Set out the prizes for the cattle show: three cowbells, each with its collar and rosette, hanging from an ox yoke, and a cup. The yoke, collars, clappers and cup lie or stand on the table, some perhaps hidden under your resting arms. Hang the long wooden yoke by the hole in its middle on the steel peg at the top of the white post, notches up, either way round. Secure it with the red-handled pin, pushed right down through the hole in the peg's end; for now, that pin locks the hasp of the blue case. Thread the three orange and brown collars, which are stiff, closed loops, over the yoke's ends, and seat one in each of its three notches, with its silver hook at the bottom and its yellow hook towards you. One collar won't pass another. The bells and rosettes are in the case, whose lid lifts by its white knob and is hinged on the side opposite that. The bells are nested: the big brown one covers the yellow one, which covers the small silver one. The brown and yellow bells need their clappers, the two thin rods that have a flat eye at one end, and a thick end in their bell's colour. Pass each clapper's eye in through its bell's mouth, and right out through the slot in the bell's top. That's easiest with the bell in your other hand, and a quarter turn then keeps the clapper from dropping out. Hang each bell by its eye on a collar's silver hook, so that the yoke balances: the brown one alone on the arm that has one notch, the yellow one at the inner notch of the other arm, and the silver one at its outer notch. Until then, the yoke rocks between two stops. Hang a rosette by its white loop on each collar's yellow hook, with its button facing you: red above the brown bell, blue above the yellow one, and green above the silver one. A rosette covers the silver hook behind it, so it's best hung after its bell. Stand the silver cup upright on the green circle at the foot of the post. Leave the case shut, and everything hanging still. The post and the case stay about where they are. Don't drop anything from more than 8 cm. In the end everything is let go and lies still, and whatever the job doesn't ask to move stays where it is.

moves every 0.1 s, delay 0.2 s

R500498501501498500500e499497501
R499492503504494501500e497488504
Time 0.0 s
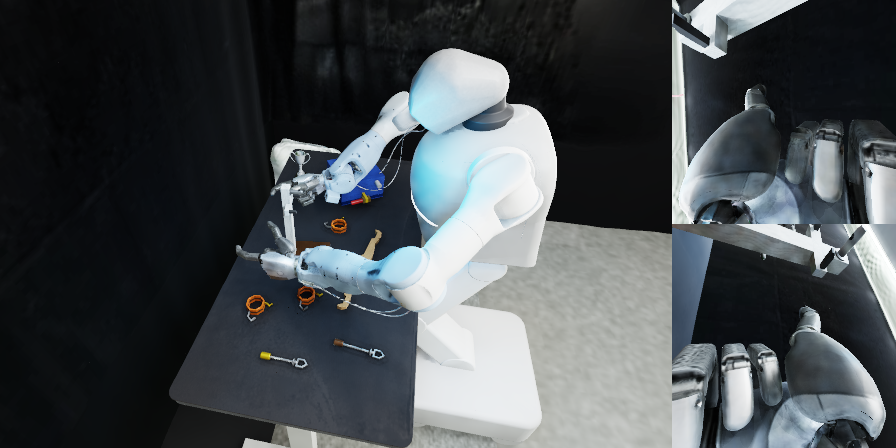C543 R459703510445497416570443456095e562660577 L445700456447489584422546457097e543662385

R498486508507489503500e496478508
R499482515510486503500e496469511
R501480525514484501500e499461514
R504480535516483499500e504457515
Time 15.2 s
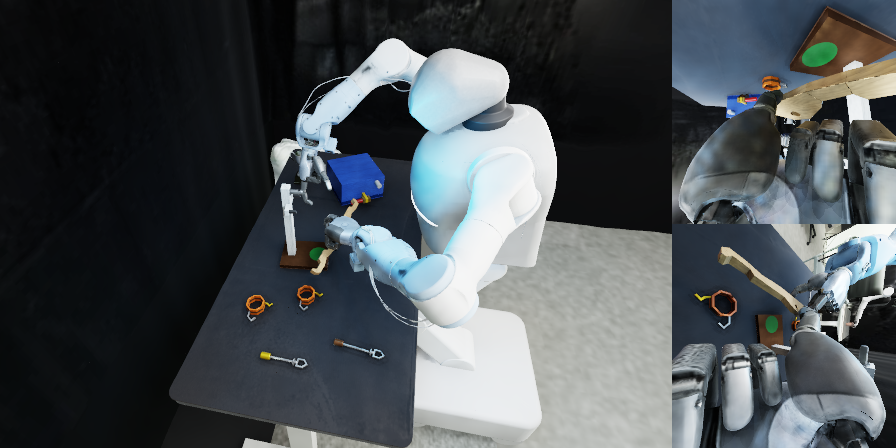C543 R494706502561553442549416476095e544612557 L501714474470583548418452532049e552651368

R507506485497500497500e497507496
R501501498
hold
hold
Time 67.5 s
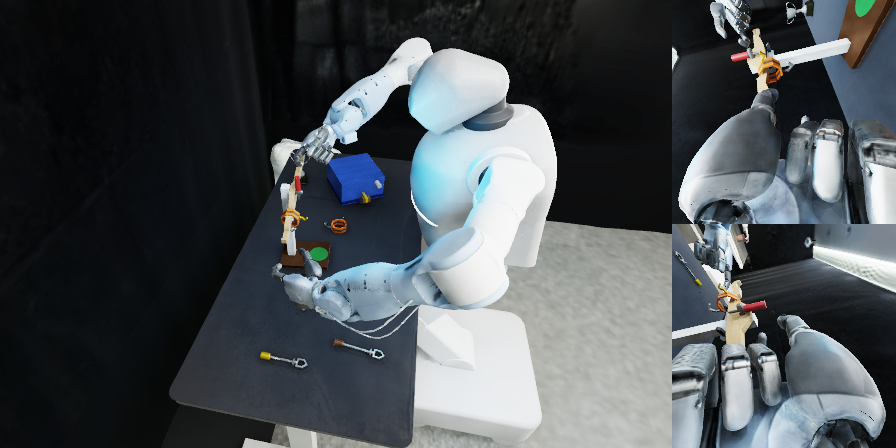C543 R479660499487498401554416494032e569620588 L473696424483524596422556472062e558625360

L504502470493497500500e511491495
L503501479495498500500e508494497
L501500488497499500500e505497498
L500500495e502499499
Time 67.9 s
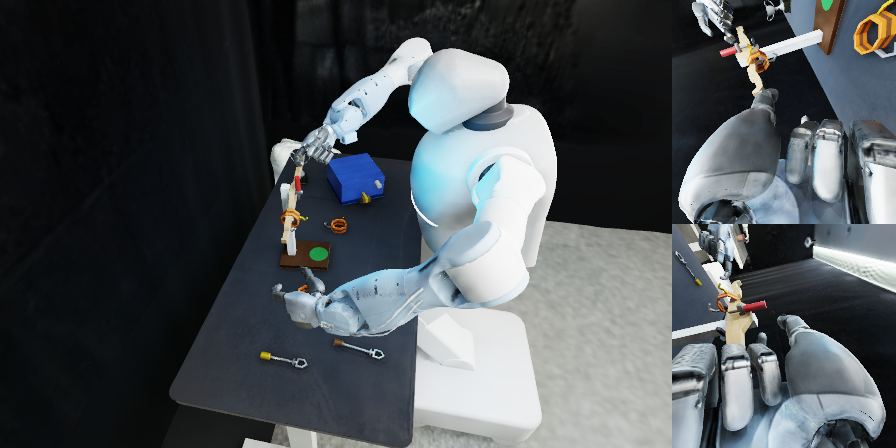C543 R479660499487498401554416494032e569620588 L474697411479535592423552463062e562621358

hold
hold
hold
hold
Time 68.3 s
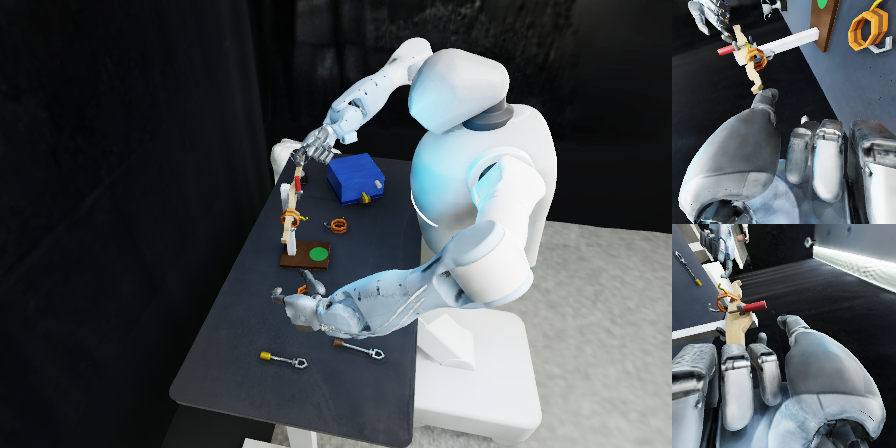C543 R479660499487498401554416494032e569620588 L474697410479536591423551462062e562619358

hold
L500503502498501500500e497499502
L499510508494502498500e490495506
L498520516488502495500e480491513
L499527522482503493500e472487521
L500532524477503492500e466484529
L502534524474503493500e462485536
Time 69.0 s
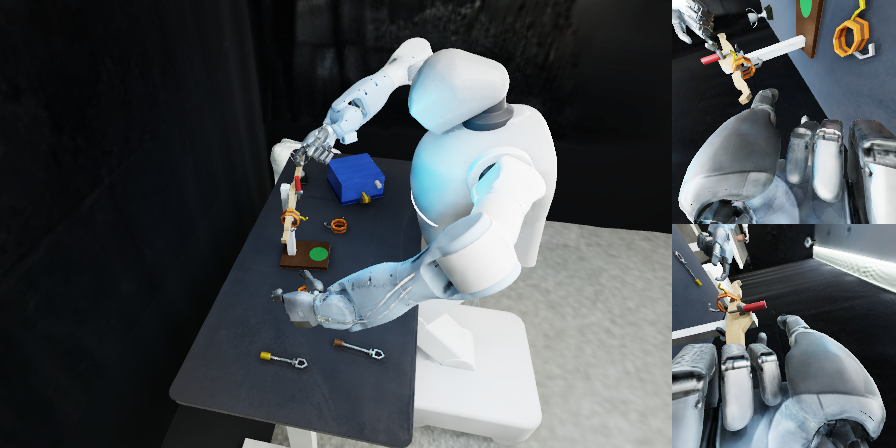C543 R479660499487498401554416494032e569620588 L474705416485553584425549456062e554616364

L505534523473504495500e462486543
L507531521473503497500e464488548
L508527519473502498500e468491552
L510522516474503500500e472493554
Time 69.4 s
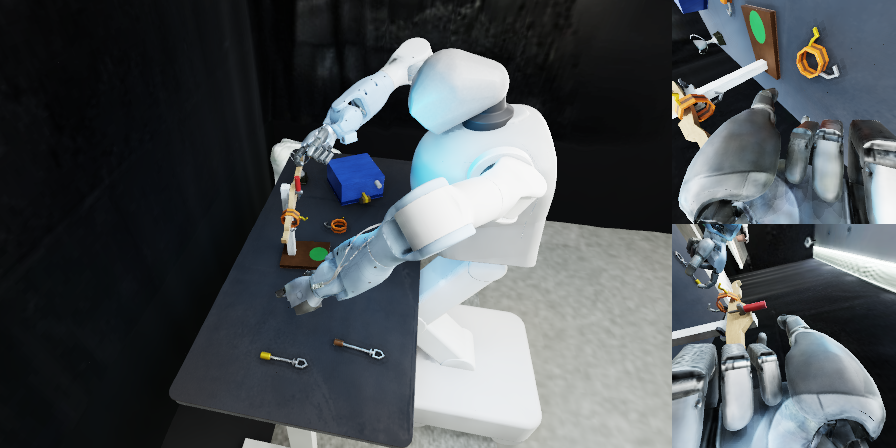C543 R479660499487498401554416494032e569620588 L476720425492583556426533441062e540611381

L510516514477503502500e478496552
L509512513481502503500e484498548
L509508510485501503500e489500540
L508505507489501503500e493501530
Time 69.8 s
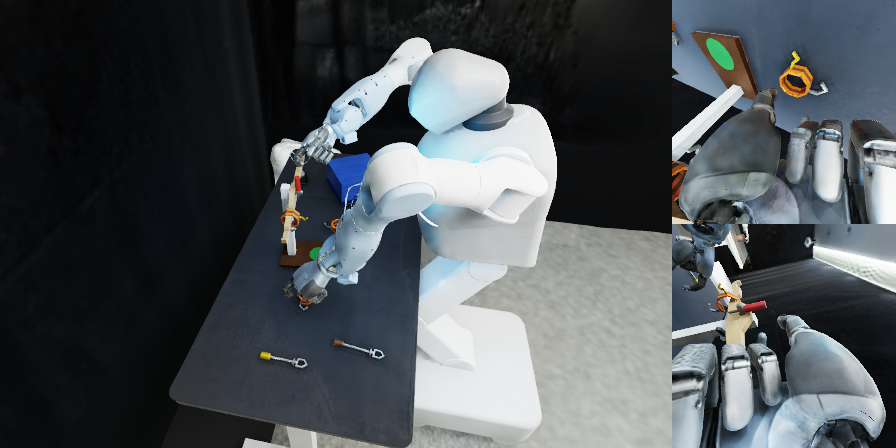C543 R479660499487498401554416494032e569620588 L479727430491597524424509435062e530608401

L504503504494501502500e497501518
L502501502e499500507
hold
hold
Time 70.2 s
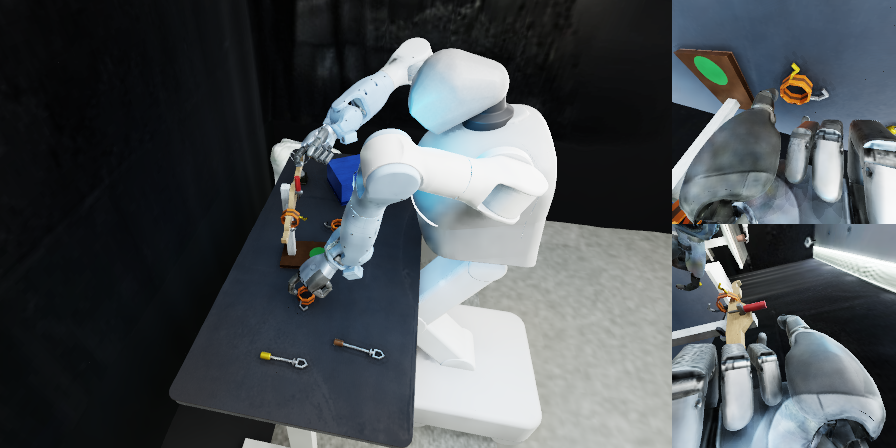C543 R479660499487498401554416494032e569620588 L482728432488598514423500436062e528609411

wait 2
L499506500500500500505
L499512501500500500505
L500514502
L500514502e496509516
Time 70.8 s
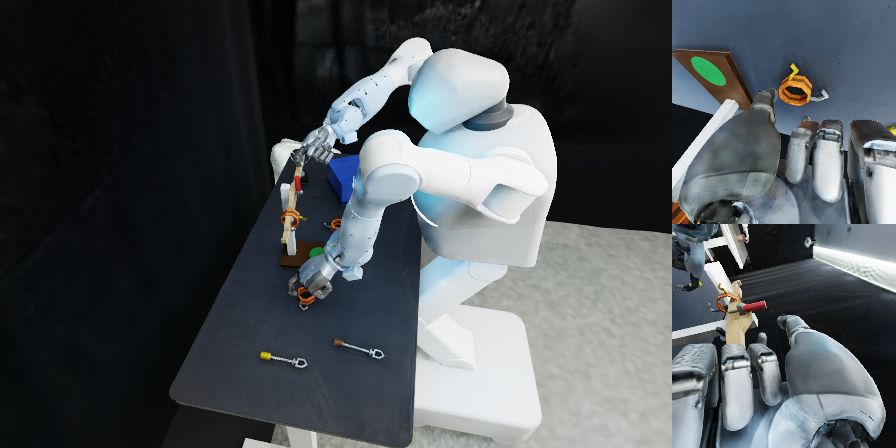C543 R479660499487498401554416494032e569620588 L481731432488598514424500435066e527610413

L500513501e496508518
L500507502
L500506501
L499507501
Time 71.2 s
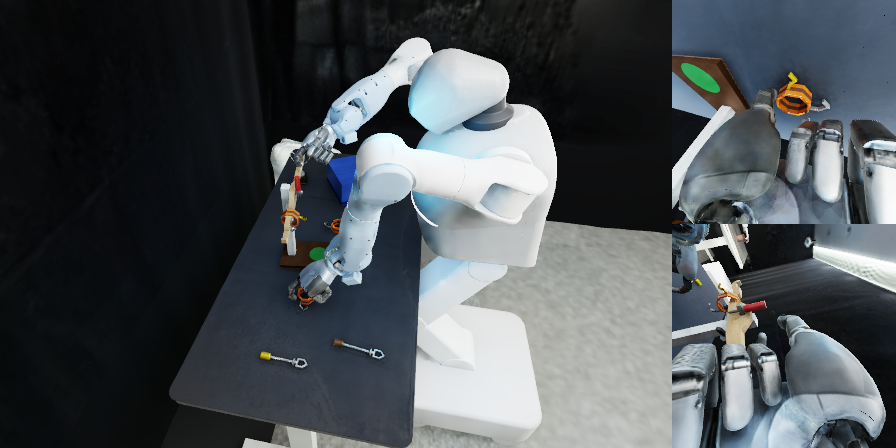C543 R479660499487498401554416494032e569620588 L481735433488598514424500436066e526614417

L500507501
L500507501e499505508
L500504501500500500460e499503508
L501501501500500500460
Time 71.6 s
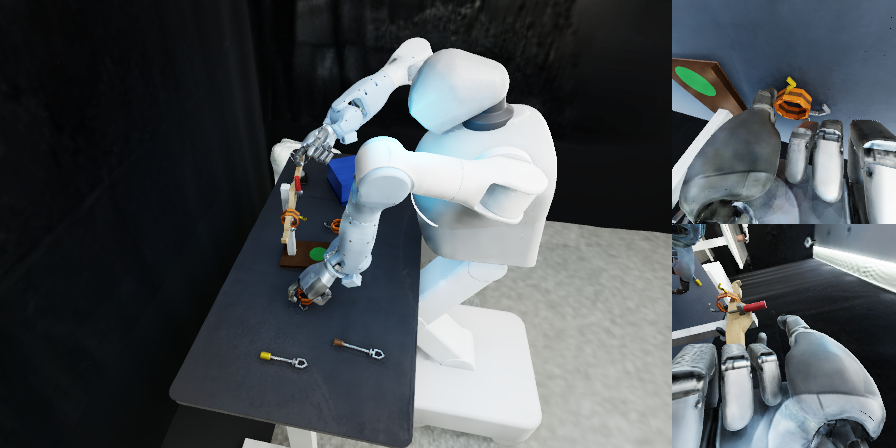C543 R479660499487498401554416494032e569620588 L481738433488598514424500435066e525616418

L500500500500500500460
L500500500500500500460
L500501500500500500460
L500495500
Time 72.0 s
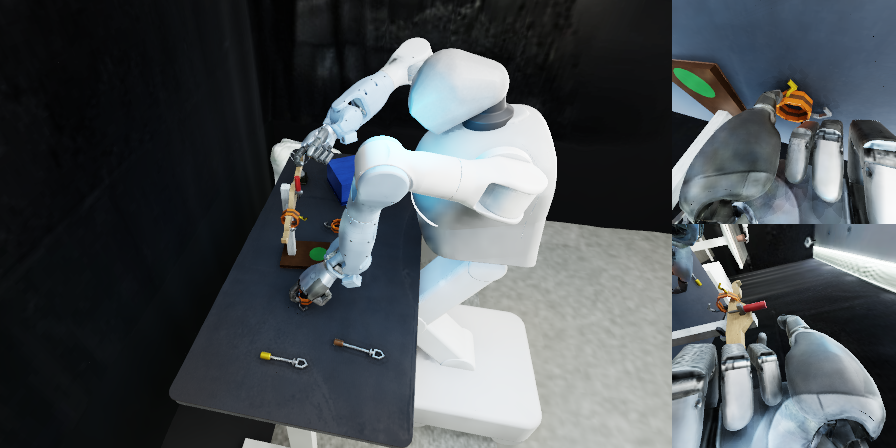C543 R479660499487498401554416494032e569620588 L481738433488598514424500435049e525616419

L500488500
L499488500
L500489500
L500487499
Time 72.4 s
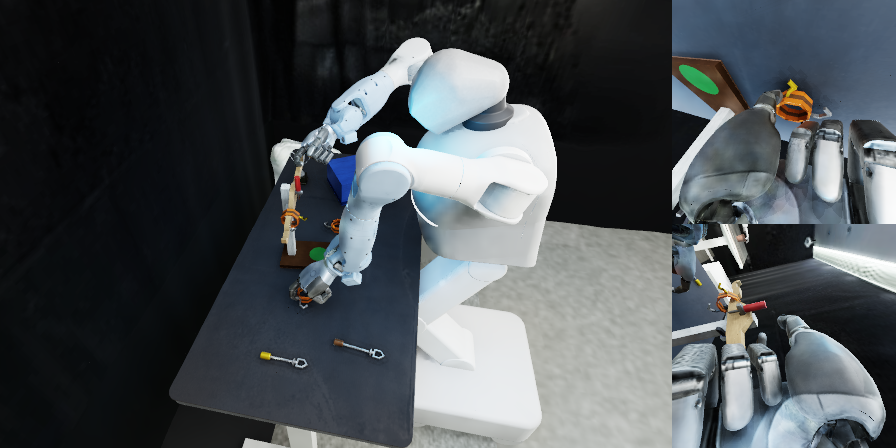C543 R479660499487498401554416494032e569620588 L481735433488598514424500435049e526613419

L499489499
L499495500
hold
hold
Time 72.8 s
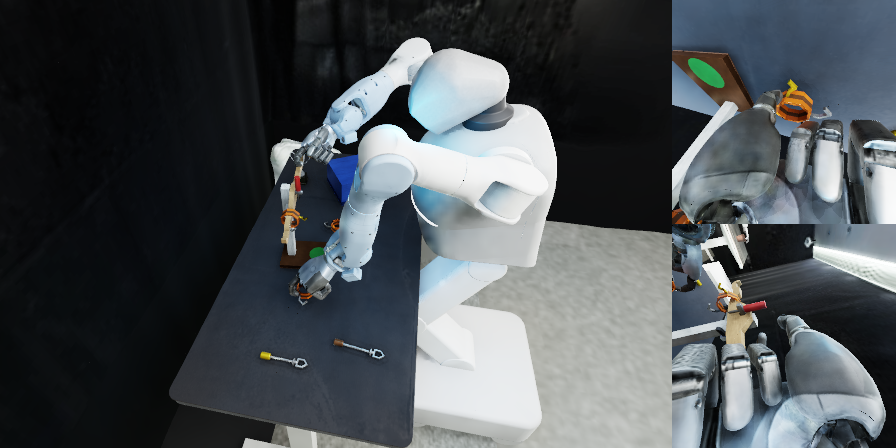C543 R479660499487498401554416494032e569620588 L481731433488598514424500435049e527610418

hold
L500501501501500499490e500500497
L499502503505499497490e500501488
L497502504511499495490e501503475
L495500505517498493490e504505463
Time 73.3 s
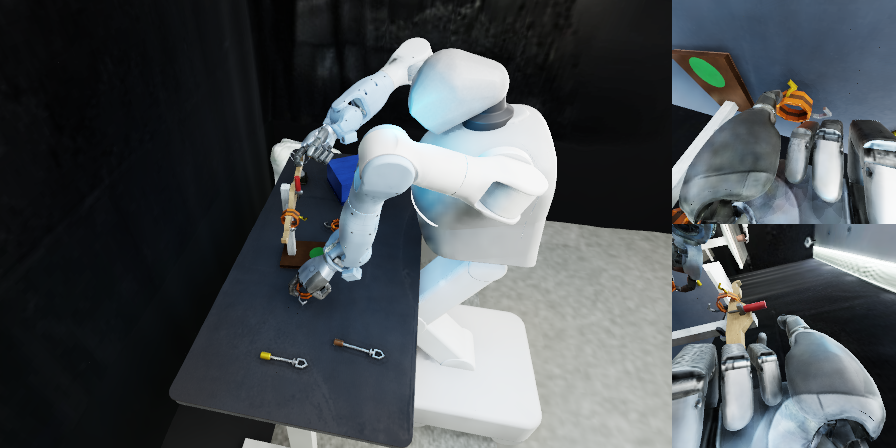C543 R479660499487498401554416494032e569620588 L481731434490598517424503435049e527610414

L492496505521497493490e507507454
L488489502524497494490e512509449
L484482495526496495490e518511446
L482474488528495497490e523513445
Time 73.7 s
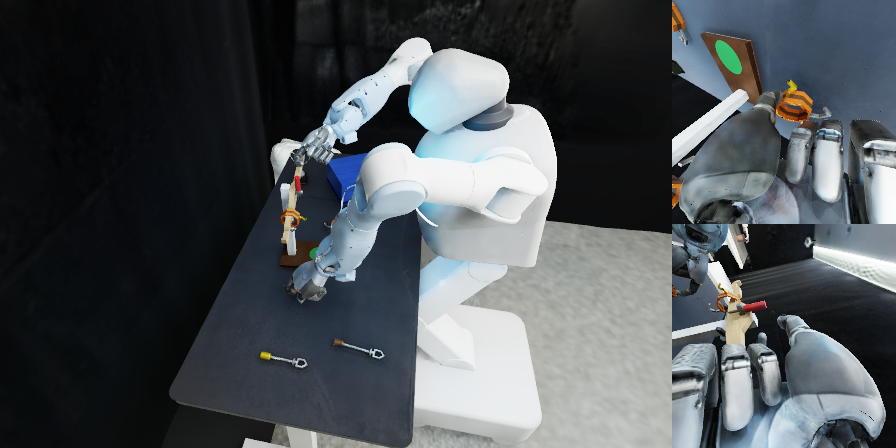C543 R479660499487498401554416494032e569620588 L477729436499589546428531438049e531613398

L482468479528495500490e529514447
L483464471527495502490e532514452
L485462465525495503490e533514458
L489464462521495505490e533513465
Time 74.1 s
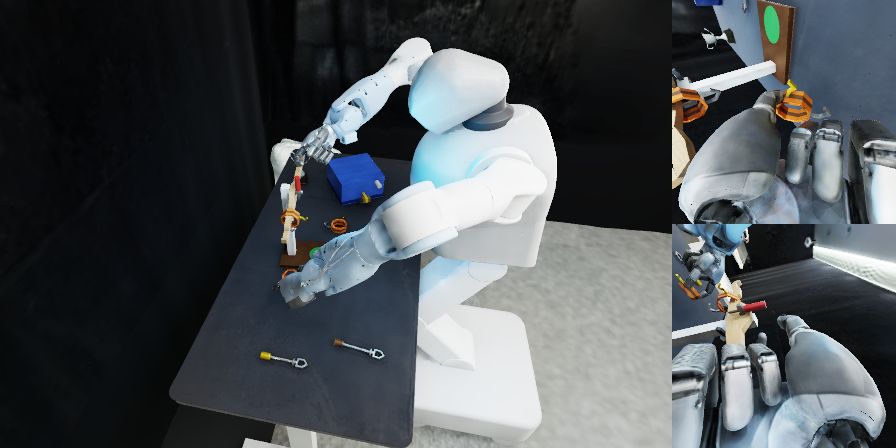C543 R479660499487498401554416494032e569620588 L469716429497562578432556453049e541618376

L494469463517495505490e530510473
L498476470513496504490e523508481
L499486481508497503490e514505489
L500495492503499501490e505502496
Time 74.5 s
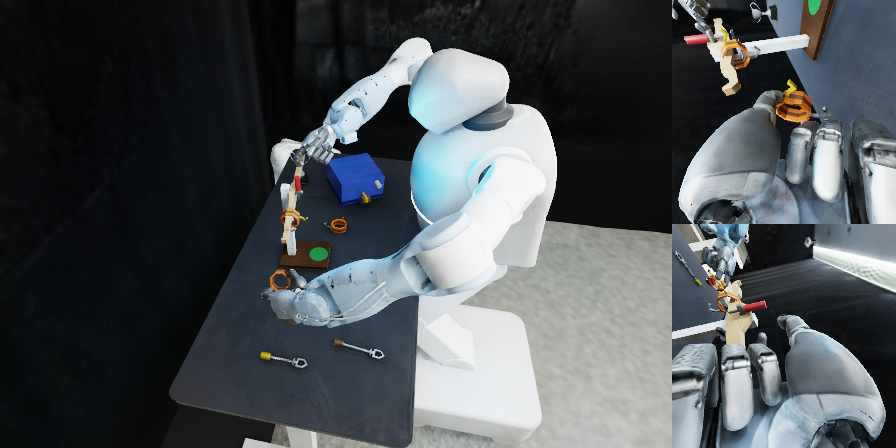C543 R479660499487498401554416494032e569620588 L466702415488539591431563464049e552622364

L500499498
hold
hold
hold
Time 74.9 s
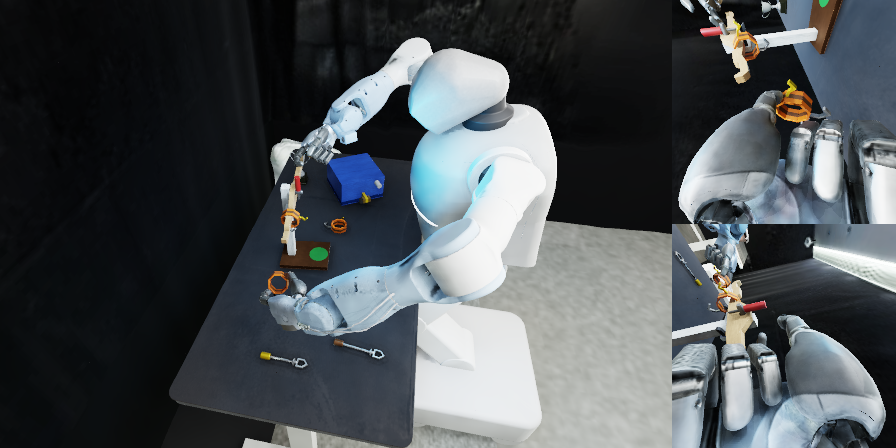C543 R479660499487498401554416494032e569620588 L466701413487537592431563465049e554624362

L502496507505501500490e500503499
L504487522517503499490e499511499
L506476532530505498490e499520499
L506468528536505498490e500525499
L505467515533503499490e502522499
L503478505522500500490e502514499
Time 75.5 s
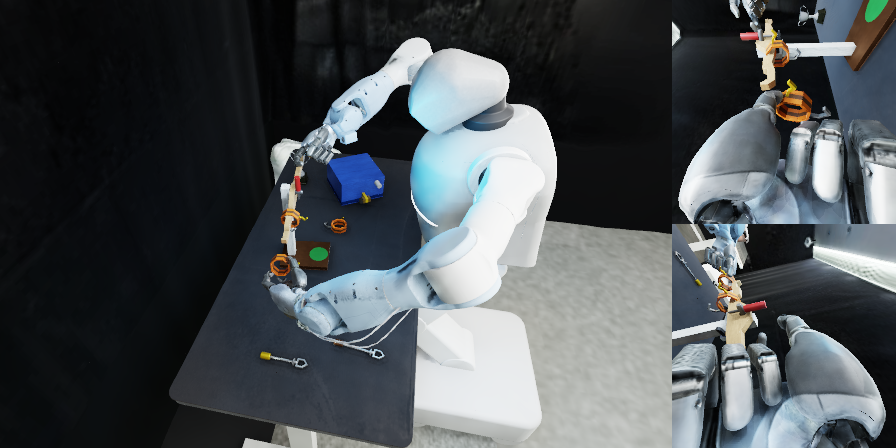C543 R479660499487498401554416494032e569620588 L468690424494497600431572497049e554629362

L501492500509499500490e501506499
hold
hold
hold
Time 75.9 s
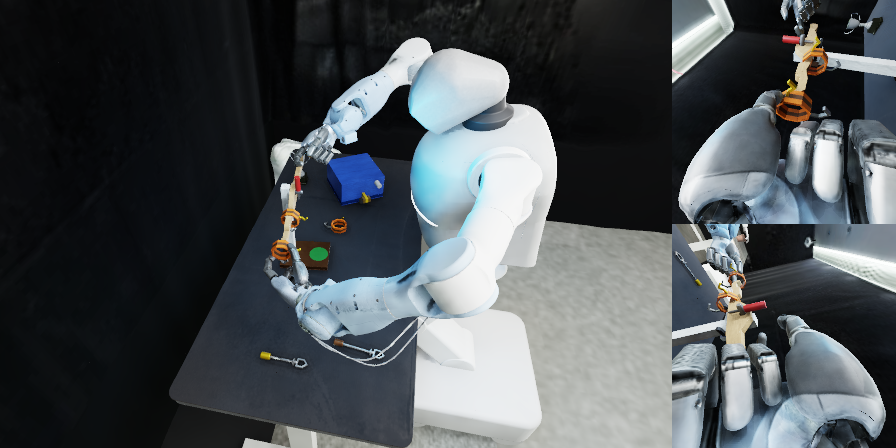C543 R479660499487498401554416494032e569620588 L468684425494478597431571512049e555634362

hold
L500501499500501501490
L500503498
L501502506
L501499512
L501498514
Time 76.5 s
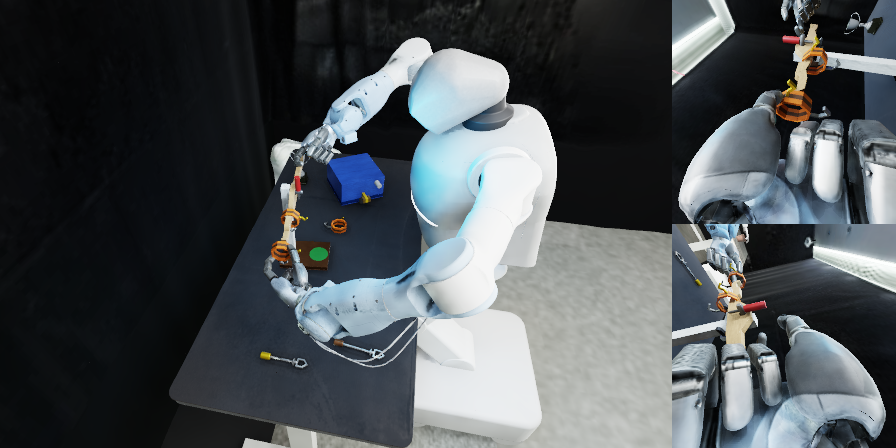C543 R479660499487498401554416494032e569620588 L469685426494478597431571512049e554634362

L500499508
L500499508
L500499511
L501499511e501505500
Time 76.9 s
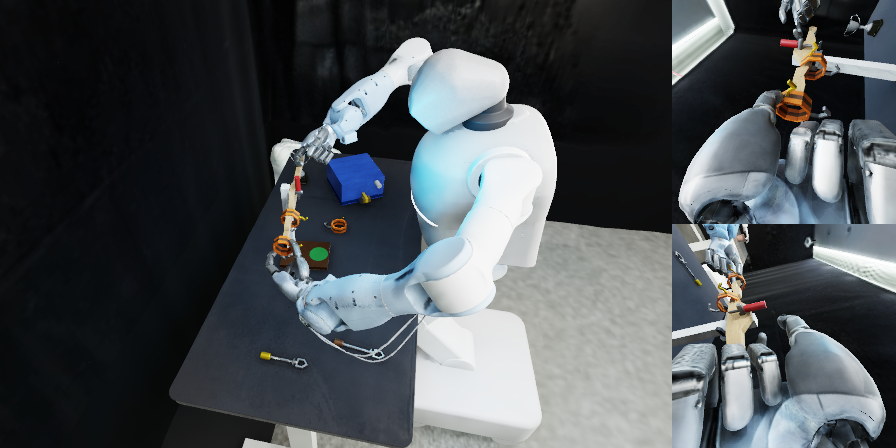C543 R479660499487498401554416494032e569620588 L469684430494478597431571512049e554634362

L501499509e501506499
L501501508
L500500508
L500500507
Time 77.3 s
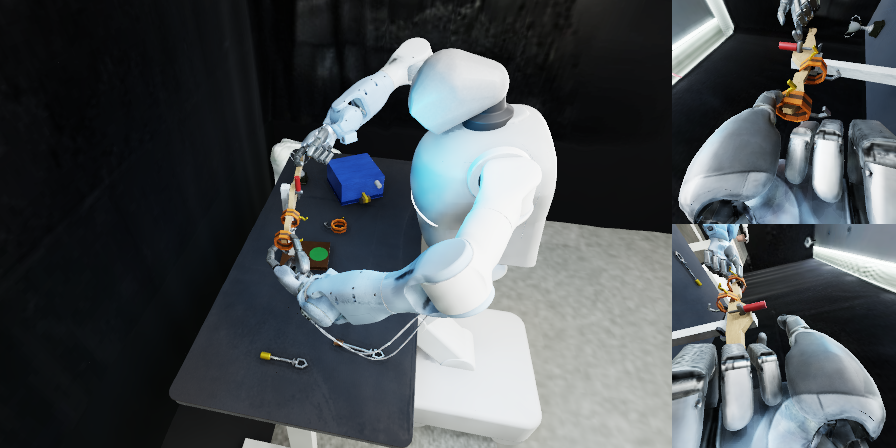C543 R479660499487498401554416494032e569620588 L469684435494478597431571512049e554635363

L500499507
L500499506
L500499505
L500500505
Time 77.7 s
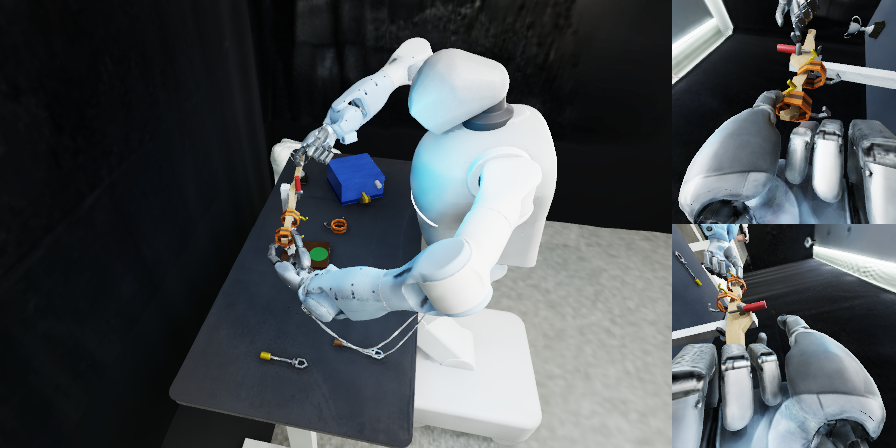C543 R479660499487498401554416494032e569620588 L470684438494478597431571512049e553635363

L500502503
L500503501
L500504500
L500504500
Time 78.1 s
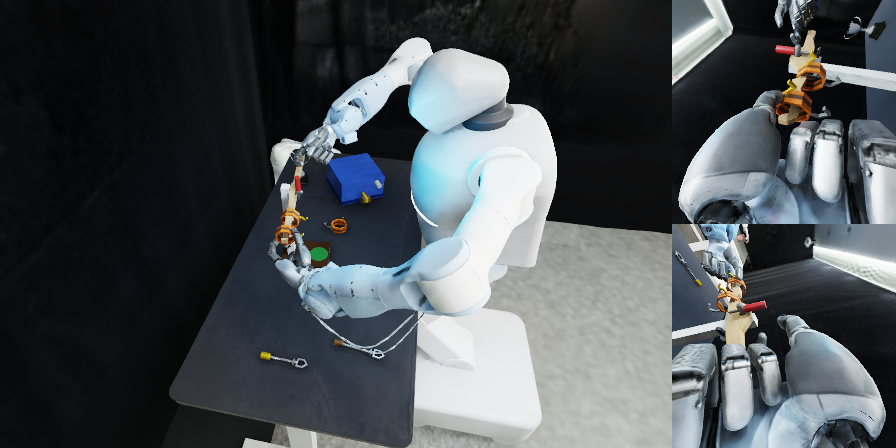C543 R479660499487498401554416494032e569620588 L470684439494478597431571512049e552635363

L500504500
L500504500e501507500
L500504501e502508500
L501505500
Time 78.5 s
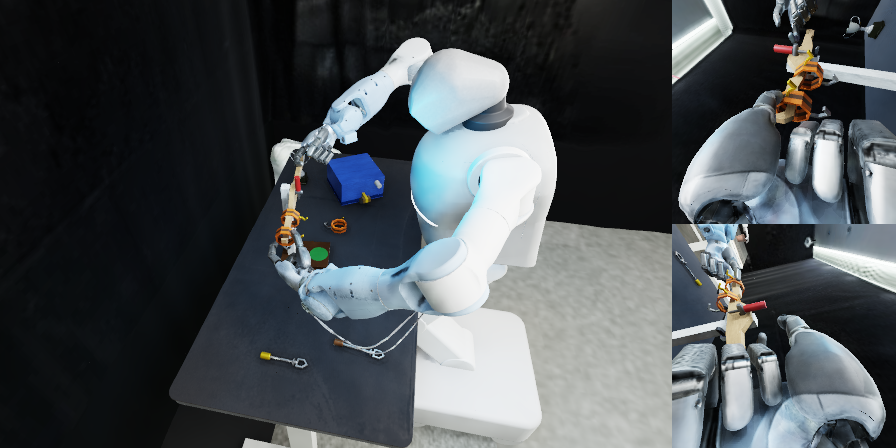C543 R479660499487498401554416494032e569620588 L469685439495478597430571512049e552636364

L500505500
L500504500
L501504500
L500504500
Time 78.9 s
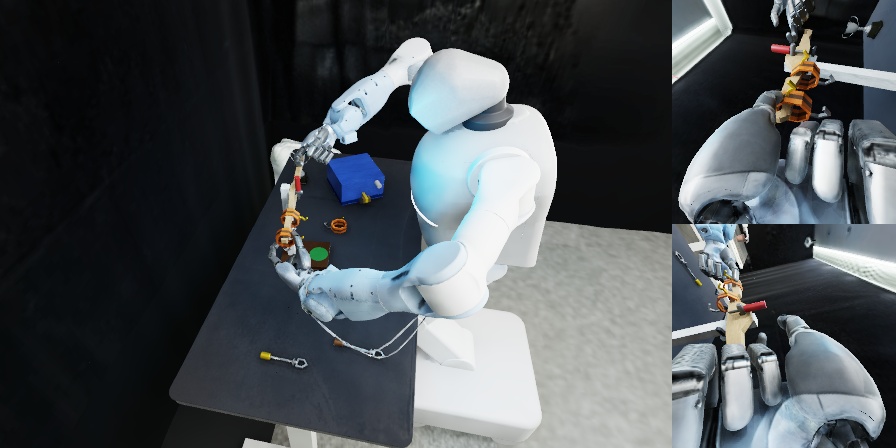C543 R479660499487498401554416494032e569620588 L469687439494478597431571512049e552638364

L500502501500501500520
L500501501500501500520
L500501500500500500517
hold
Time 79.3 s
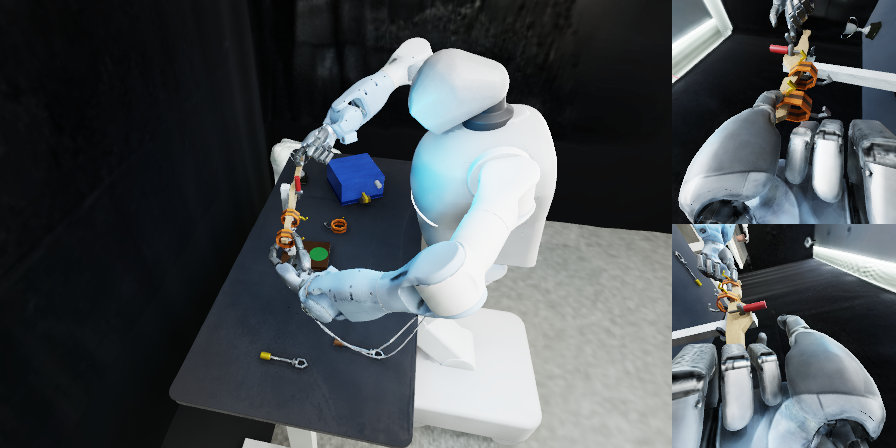C543 R479660499487498401554416494032e569620588 L469688439495478597431571512060e552639364

hold
hold
hold
hold
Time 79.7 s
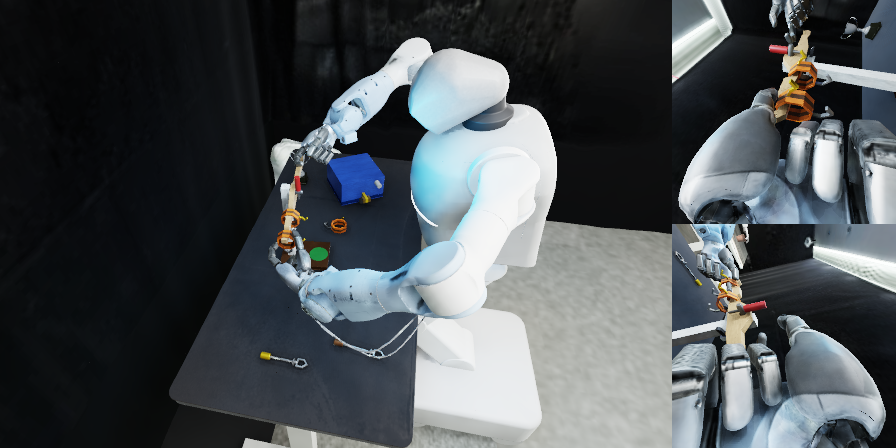C543 R479660499487498401554416494032e569620588 L469688439495478597431571512063e553639363

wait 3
L501501482e507502495
L505504447e520505487
L507506439e522505486
L504504469e511502494
L501501494
hold
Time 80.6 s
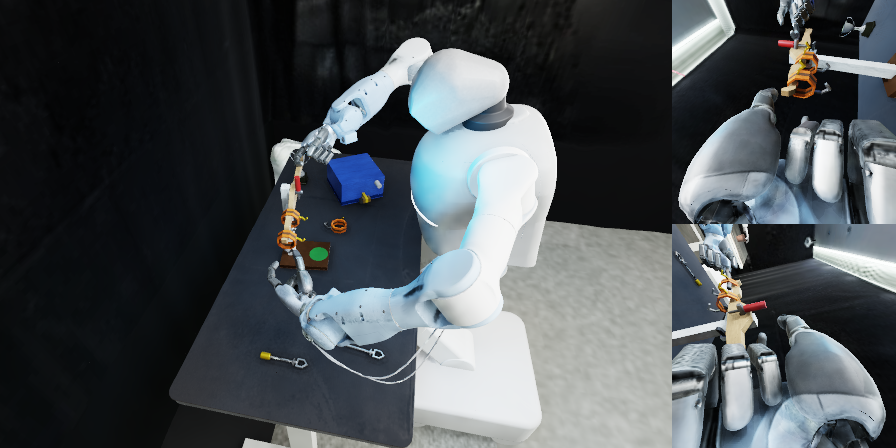C543 R479660499487498401554416494032e569620588 L471690421495478597431571512063e558640360

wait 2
R500499499499501499500e500501500
R500496497495502498500e501503501
R501493495491505495500e502507502
R502491494487507492500e503510504
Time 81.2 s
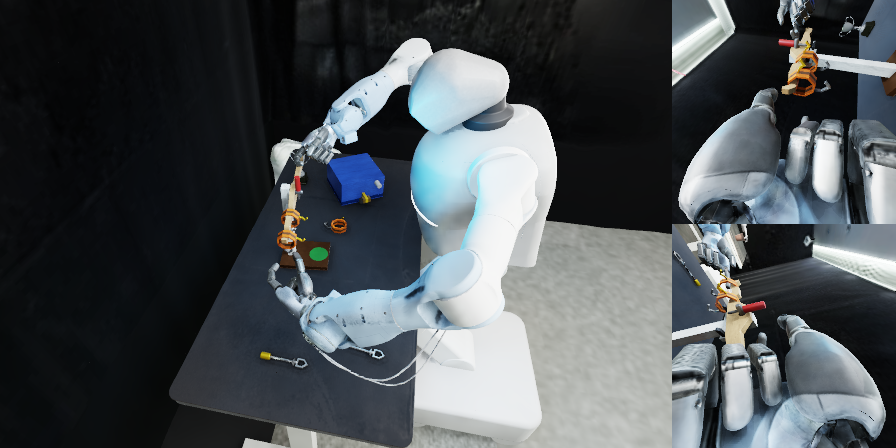C543 R479659499486495401553415496032e570621588 L471689421495478597431571512063e558640360

R503490495485508490500e504512504
R503490496483510487500e506514505
R504492497482511485500e507515505
R506496499483511483500e508516506
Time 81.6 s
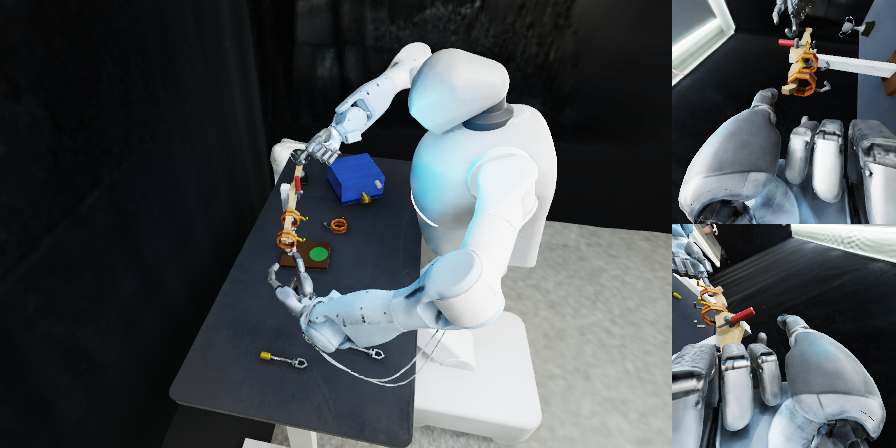C543 R480655496471477407539409511032e571626590 L471689421495478597431571512063e558640360

R509499500484511481500e510516506
R512503501484510479500e511515506
R514506501486508479500e511514506
R517508501489507480500e511512505
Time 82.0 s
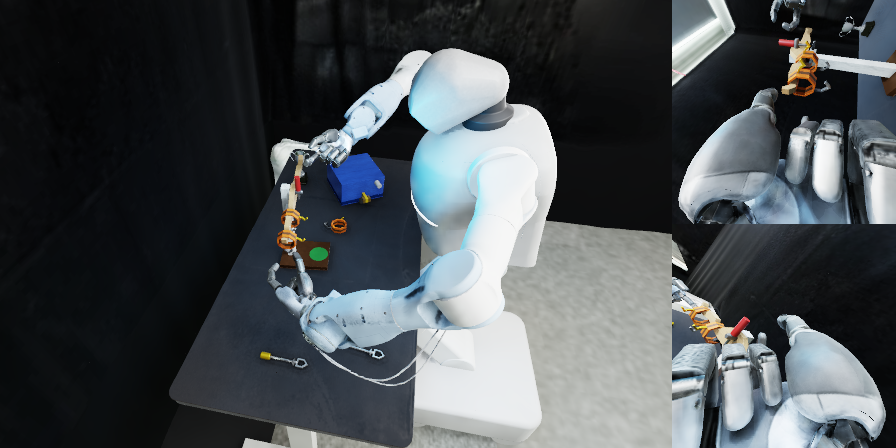C543 R484654496448466422516406531032e575632592 L471689421495478597431571512063e558640360

R519510500491505480500e511511505
R520510499492503482500e511509504
R519509498494502484500e509507503
R517508498496502487500e508506503
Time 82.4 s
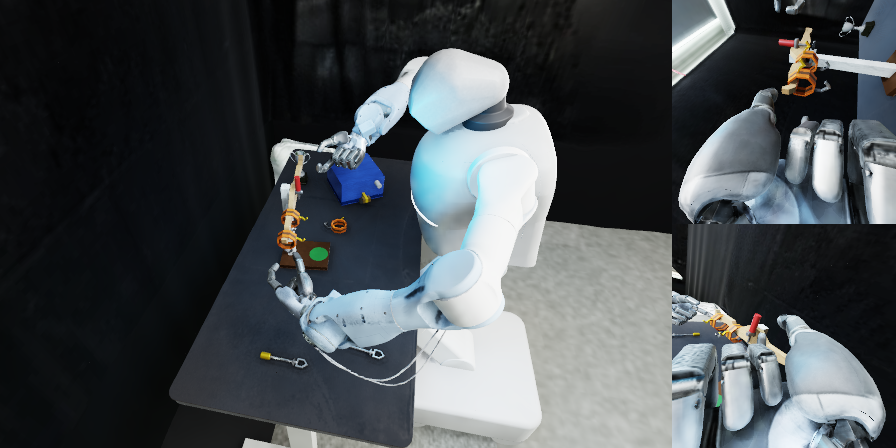C543 R492658496433472431492411544032e579637594 L471689421495478597431571512063e559640360

R514506498497501491500e506504502
R508503499498500494500e504502501
R503501500e501501500
hold
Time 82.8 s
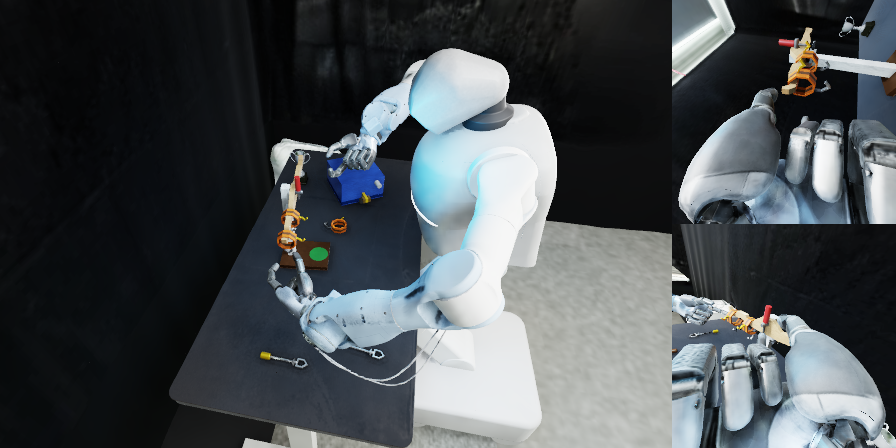C543 R498661495428479434480415549032e582639595 L471689421495478597431571512063e559640360

hold
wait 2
R498509502500501496500e499502500
R494532510497504485500e499508499
R492559519493507472500e499515498
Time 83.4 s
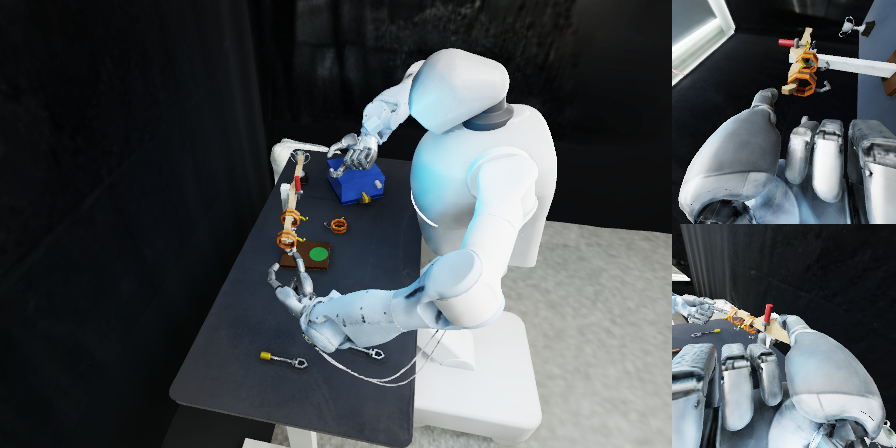C543 R498662495427481434477416549032e582641595 L471689421495478597431571512063e559640360

R496581524490510462500e500520497
R506592525487512457500e501524496
R517594524485513455500e504526495
R525586522484513457500e506525495
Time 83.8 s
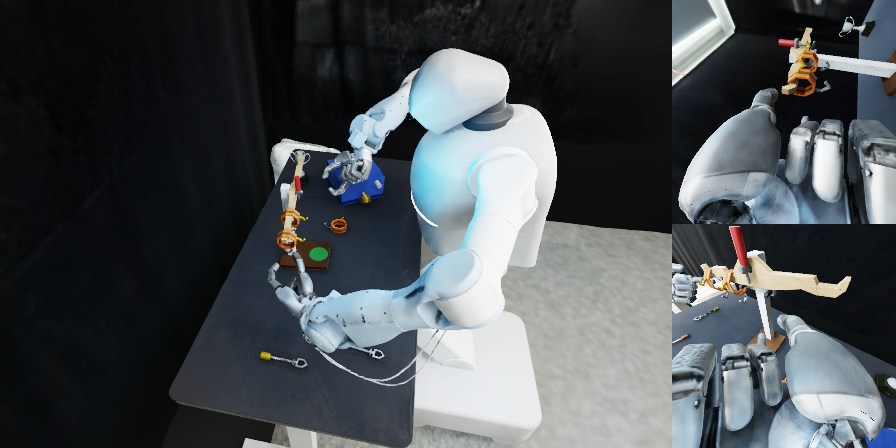C543 R497695505417514446448447566032e583648594 L471689421495478597431571512063e559640360

R528571518484513464500e507522496
R524553513487512473500e507517496
R515530507492507484500e505510498
R506510502497502494500e502504499
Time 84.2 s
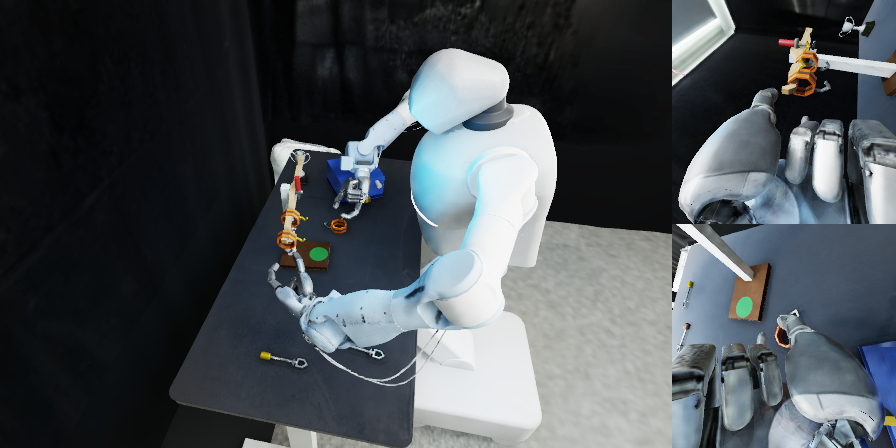C543 R508726513424547455447496584032e585656592 L471689421495478597431571512063e559640360

hold
hold
hold
hold
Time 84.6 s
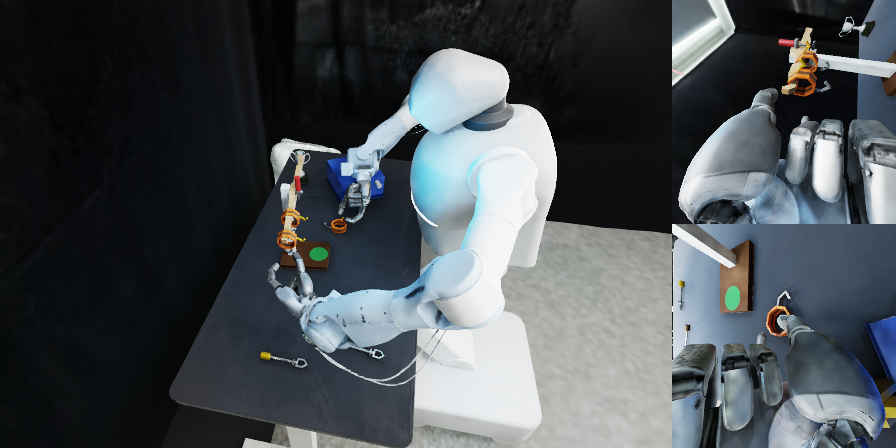C543 R509729514426550455448501585032e586658591 L471689421495478597431571512063e559640360

R500500500501500500536
R500500500501500500536
R500500500500500500515
hold
hold
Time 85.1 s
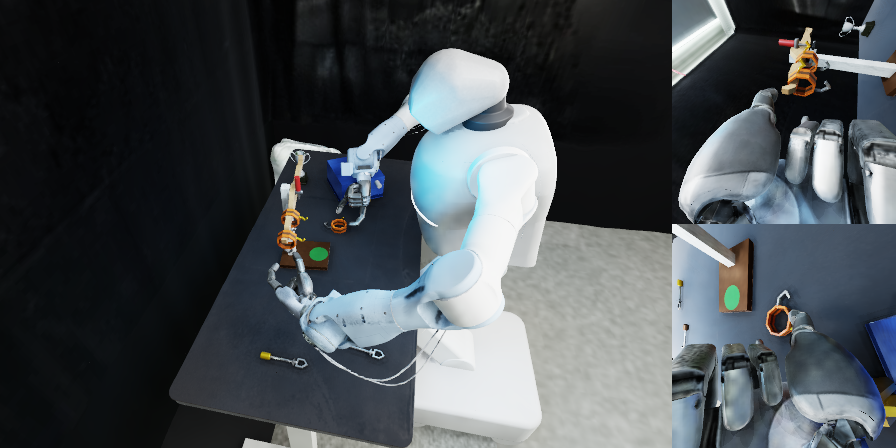C543 R509729514426550455448500585066e586658591 L471689421495478597431571512063e559640360

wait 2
R497505499
R494510498
R494511497
R494511497
